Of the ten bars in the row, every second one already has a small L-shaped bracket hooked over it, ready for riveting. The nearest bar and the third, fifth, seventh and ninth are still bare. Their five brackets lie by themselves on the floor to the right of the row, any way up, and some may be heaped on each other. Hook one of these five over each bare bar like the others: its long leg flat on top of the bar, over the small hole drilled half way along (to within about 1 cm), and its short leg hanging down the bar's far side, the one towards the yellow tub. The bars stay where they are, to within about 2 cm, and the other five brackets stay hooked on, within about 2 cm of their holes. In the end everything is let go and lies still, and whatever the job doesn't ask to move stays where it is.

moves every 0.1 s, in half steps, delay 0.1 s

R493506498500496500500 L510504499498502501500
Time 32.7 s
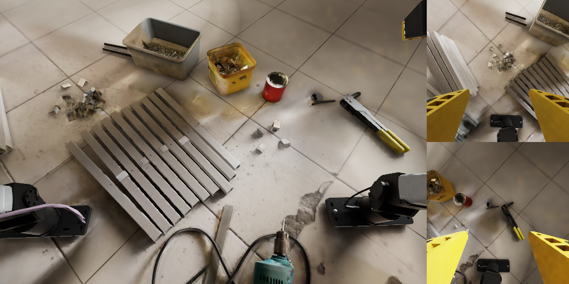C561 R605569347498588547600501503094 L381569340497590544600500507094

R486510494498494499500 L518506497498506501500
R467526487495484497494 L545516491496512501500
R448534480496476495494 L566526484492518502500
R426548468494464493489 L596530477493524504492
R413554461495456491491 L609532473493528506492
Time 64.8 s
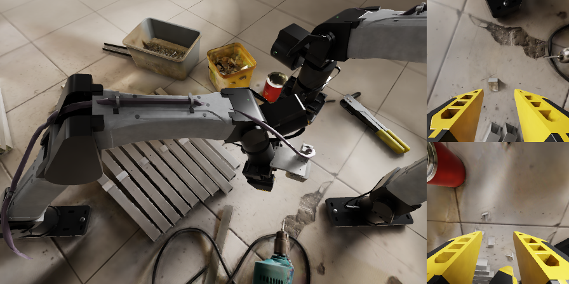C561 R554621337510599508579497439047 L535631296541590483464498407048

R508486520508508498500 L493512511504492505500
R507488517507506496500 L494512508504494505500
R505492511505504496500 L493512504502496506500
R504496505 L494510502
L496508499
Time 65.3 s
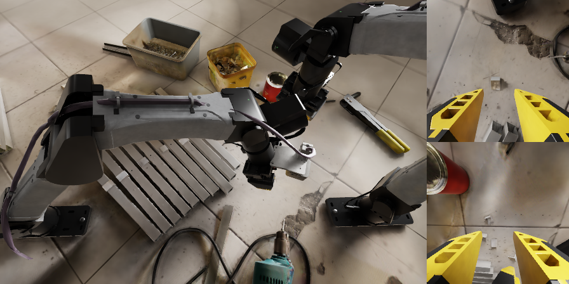C561 R555619339512599511576498436047 L534631297540590485467499406048

hold
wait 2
L503506503
L507514508
L511522507
L513526509
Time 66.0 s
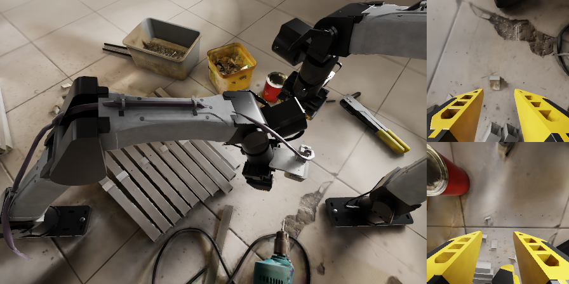C561 R555619339512599512576498435047 L534634297538591485467499406048

L515522508
L517516507
L515510508
L515508508500500494500
L512504507
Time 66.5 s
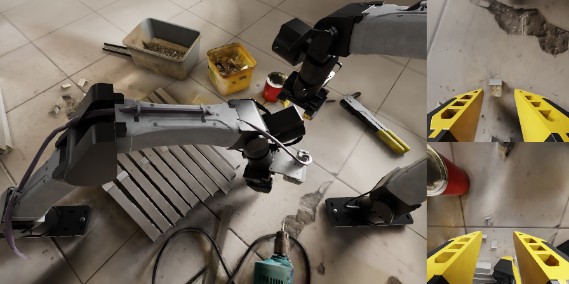C561 R555619339512599512576498435047 L535640297537592485467498406048

L510504505
L506506505
L506508505
L506506505499500498495
L506502505499500498495
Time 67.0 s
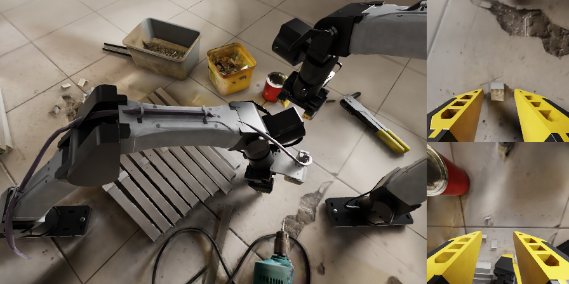C561 R555619339512599512576498435047 L536641298538591485467499406047

L506500505501500498490
L506496505501500496493
L506496505
hold
hold
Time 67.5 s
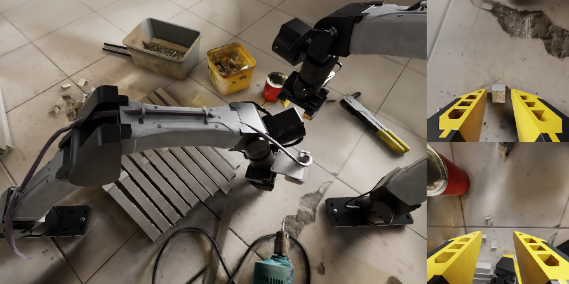C561 R555619339512599512576498435047 L537641298539591486467499406038

hold
L499500502500500500463
L498502501498500501463
L498500499498500501483
L498500499498502501483
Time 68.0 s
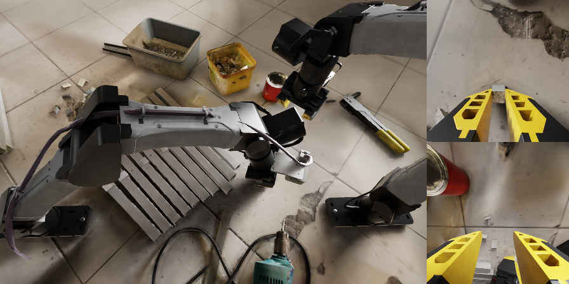C561 R555619339512599512576498435047 L537641298540591486467500406018

L499500498498502501483
L499500496
hold
L499492496
L497484497
L498458499
L498432499
L496394501503500495490
L497364505505500488490
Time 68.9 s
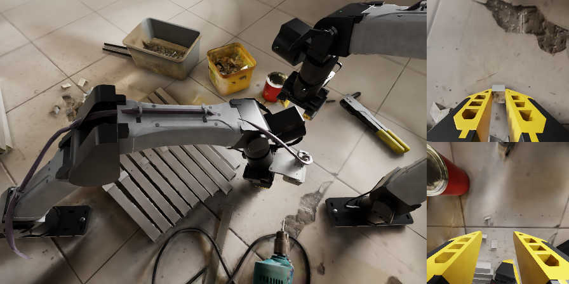C561 R555619339512599512576498435047 L535640297535592484467496406018

R494502493 L457364511504482493490
R488504487 L419364516505464496490
R474510468 L375394523504448507490
R460514451 L355434533504436513490
R442522426 L342472537502432520490
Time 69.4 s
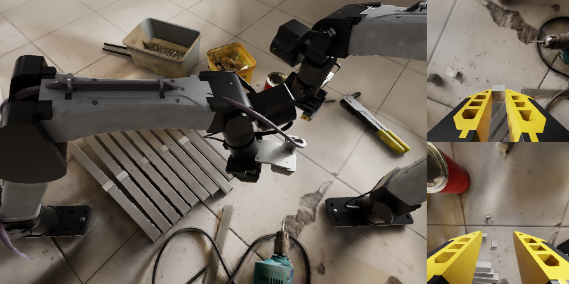C561 R553619338512599512576498436047 L519622296531594486481492402018

R436530411 L336490537501428525490
R431536404498506501500 L340488536503428522490
R431540404498510501500 L341482533504430522490
R451552435498510499500 L338480532504430522490
R475564466497512497500 L336484531505430524490
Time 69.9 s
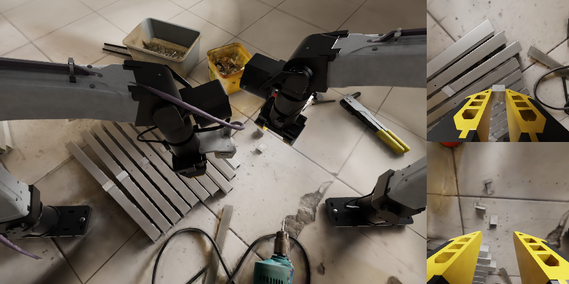C561 R537623321511599513579499439047 L484623300515599493523489403018

R496556487496510495500 L336490531505430524490
R506544492498506494500 L335494529507432523490
R506528492 L351508526507438523490
R508522491 L365520524506444521490
R508520491498502494500 L413536518508464514490
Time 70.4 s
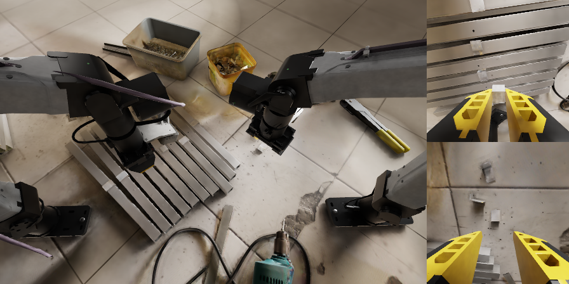C561 R534629319511599512577500436047 L454623303501600493559494419018

R510520493498502494500 L452544513509480508490
R510518493 L480534510509492503490
R508518493 L482522510507494504490
R507514494 L484512511507494504490
R503508497 L486508510507494504490
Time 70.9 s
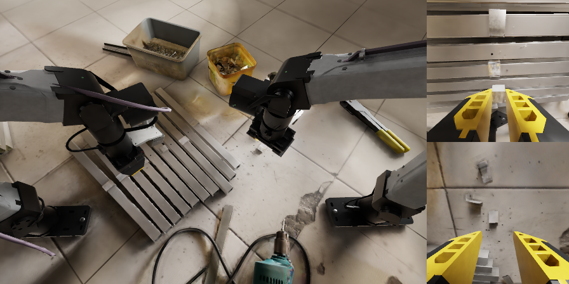C561 R535631319512599511576498435047 L445630304498600494570497428018

R501504498 L486506508507494504490
L486504508506496505490
L486502508506496507490
L486502510507496504490
L488502508506496505490
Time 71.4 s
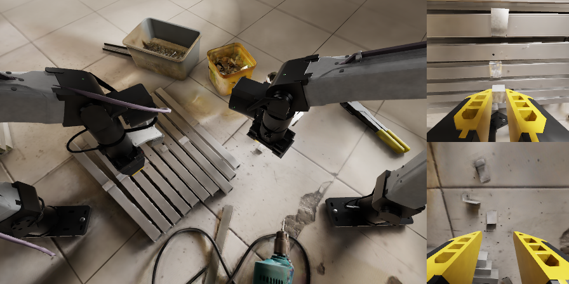C561 R536632318513599511576497435047 L445631304497600495570498429018

L492500507
L497498505
hold
hold
hold
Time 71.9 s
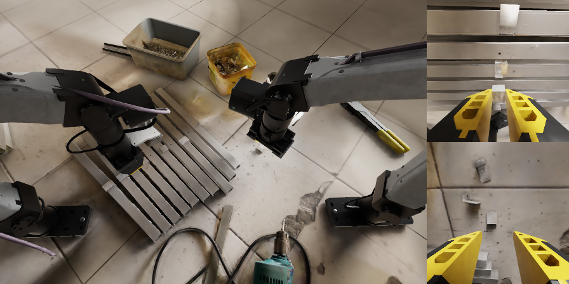C561 R536632318513598511576497435047 L443631305495600497571501430018

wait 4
R499508502 L502502499
R495518506 L504506499
R497528509 L502510499
R499530511 L502512499
R503528510 L501510498
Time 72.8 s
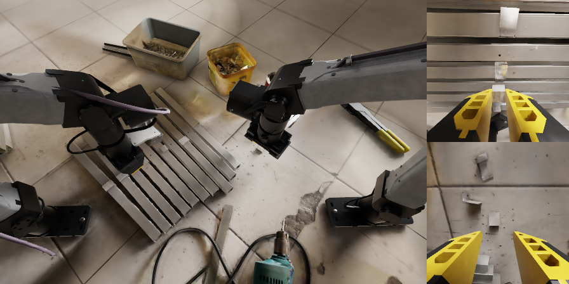C561 R534635319513599512576498435047 L444632305496600497571501430018

R503526510 L499510498
R503522510 L499508496
R505518509 L499508496
R505512511 L499508498
R505510511 L499508498
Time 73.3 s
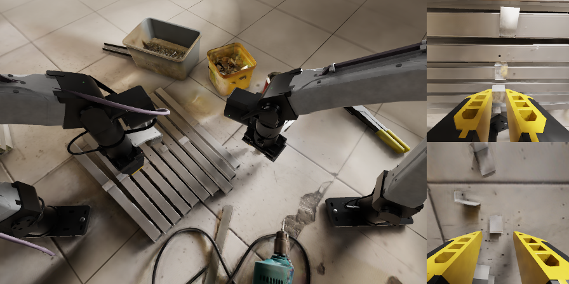C561 R534640320513599512576498435047 L444632305496600498571501430018

R505506511 L499508496
R507506510 L499508496
R507504510 L499508498
R507504508 L501508498
R507502508500500500490 L501508498
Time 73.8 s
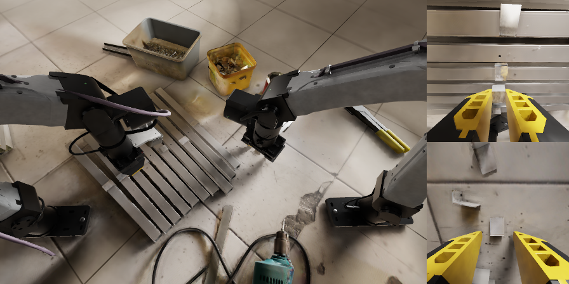C561 R533642320513598512576498435047 L444633305496600497571501430018

R507500508500500500490 L501508498
R507500508500500500460 L499508498
R505498509500500500462 L501506498
R504498507500500500483 L501506498
R501498504500500500483 L501506498
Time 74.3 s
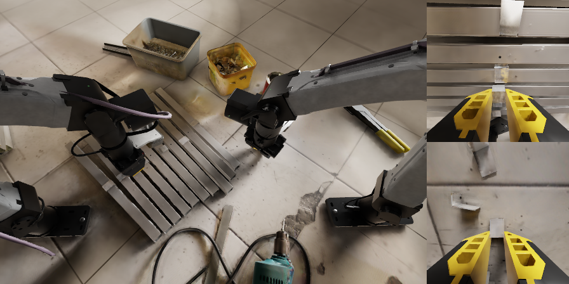C561 R534642321513598511576497435018 L444635305496600497571501430018

R495492506501500502483 L499506496
R488484508502500506490 L499504496
R481472512505500509490
R477462513505500511490
R474458516506500513490
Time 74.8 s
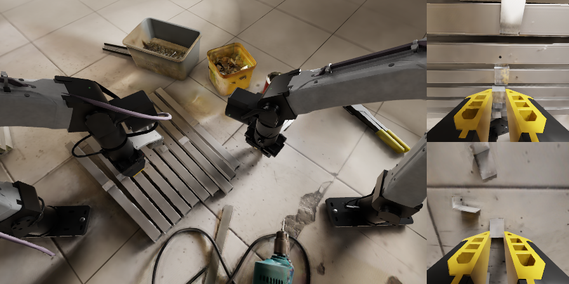C561 R534642321513598511576497435018 L443636305495600497572501430018

R473452514506500513490
R477448513505500511490
R478446511505500511490
R476446511506502513490
R478446511506502513490
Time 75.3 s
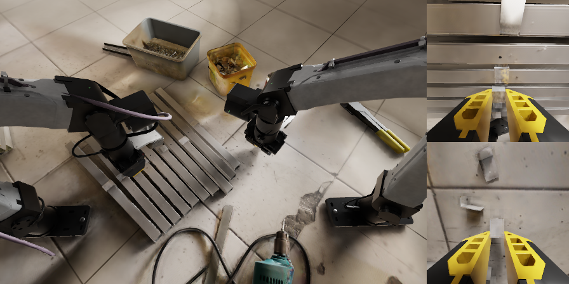C561 R534639322513598511576497436018 L443636305495600497572501430018

R478448511506502513490
R478452511506502513490
R478458511506502513490
R480464510505502511490
R480464510505502511490
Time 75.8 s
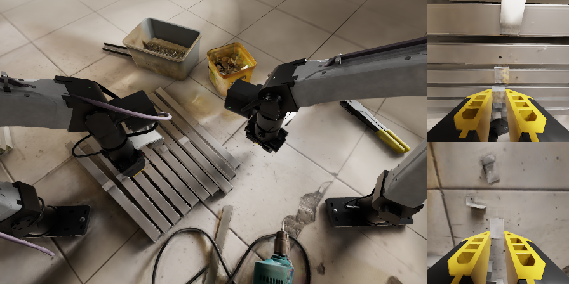C561 R534636322513598511576497436018 L443636305495600497572501430018

R480464510505502511490
R483472507505500511490
R490484503502500506490
R496496499
hold
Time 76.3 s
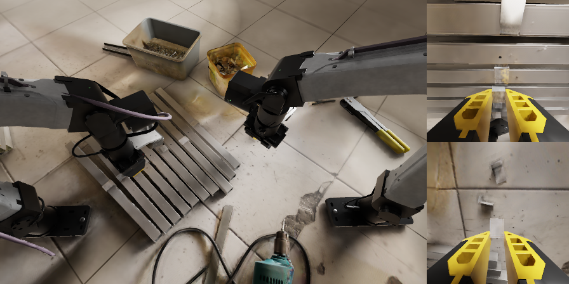C561 R531632323509599514576503436018 L443636305495600497572501430018

hold
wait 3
R500502494500494500490 L500500500500498500514
R502502491500486500490 L500500500500498500513
R506504479499464498490 L500500500500500500510
R513506467501444498490
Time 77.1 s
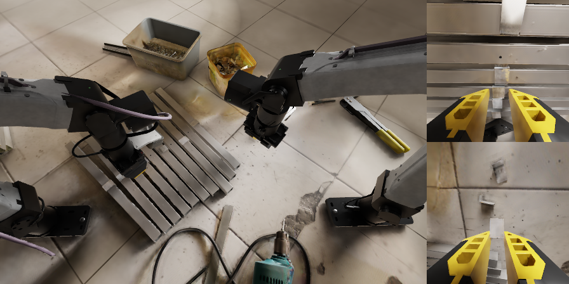C561 R531632323508599514577503436018 L443636305495600497572501431030

R520508456501422496490 L500492500
R521510446500408494490 L500484500
R523512443500398492490 L502462499
R524514441499394490490 L505440503
R524514441499392490490 L543426510507518483500
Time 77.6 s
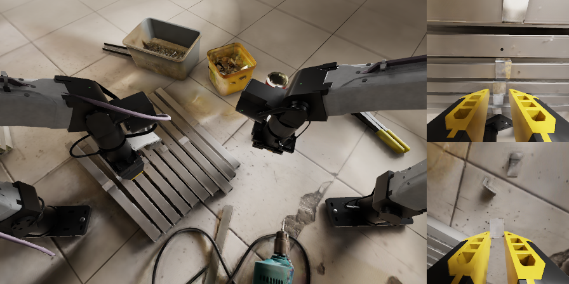C561 R534631317500598518598504479018 L441634304491599494572502431030

R522514441500392492490 L577420514512538469500
R522514441500392492490 L604434506513562461507
R521516439500390492490 L618450496510580457507
R523520439500390492490 L624460490510590455508
R523524439500390494490 L628464489508596456505
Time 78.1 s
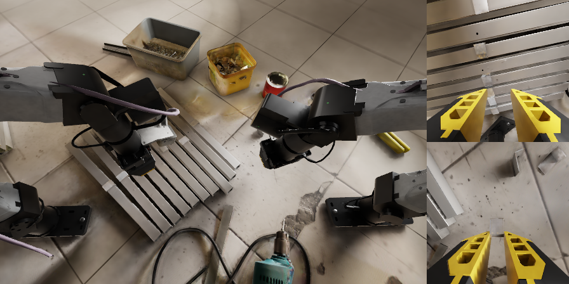C561 R537631308492598516591501541018 L456626305508600500550496414037

R522530441500396494490 L627470485508598458507
R521534444500400494490 L628470482508600458505
R520538448500414494490 L619468479507596460506
R520540454498424494490 L611468479507590462500
R516540464498444494490 L587470482507570469500
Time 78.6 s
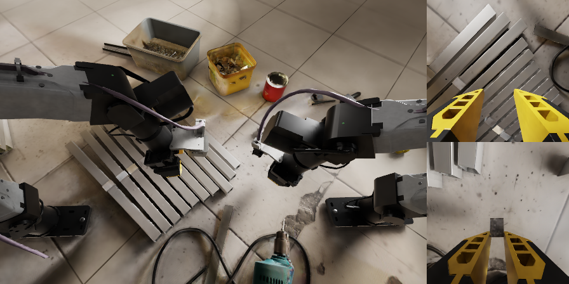C561 R539635300486598511558499582018 L477624304528596495501494400046

R514538471499458496490 L566470484505554474500
R514534477497472497490 L544472487502536480500
R516530478496482495490 L533474490502524485500
R515526481496488495490 L525474492500516487500
R516524483496490495490 L525476494501512489500
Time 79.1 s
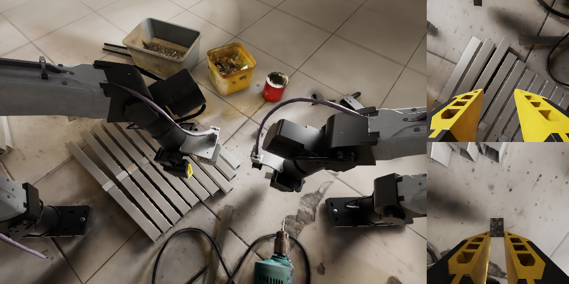C561 R539638298484598509538498593018 L486623302536593487472497404048

R516524483496492493528 L524476497501510489500
R516524483496492493528 L524476495501508489500
R516522483496494495520 L517482495500506492500
R516522483496494495500 L510488497500504494500
R513518488496494495500 L506492498
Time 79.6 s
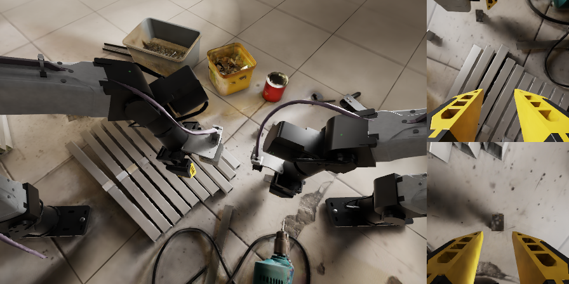C561 R540639297484598508536498593044 L488621301539591485468498405048

R506512492 L502494499
R503506495 L501496502
R503504497 L501496502
hold
hold
